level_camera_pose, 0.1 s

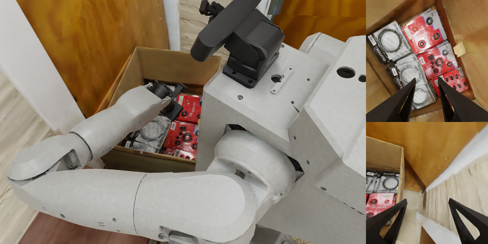R 85 767 907, -64 63 45, 27 -37 89, 89. L -43 945 594, 20 95 24, 77 0 -63, 47. Camera 979, 0 86 51, 100 0 0
R521692477436563545527463589089 L489736399520595524577500437047

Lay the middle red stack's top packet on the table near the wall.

L491744401518596523575501434047
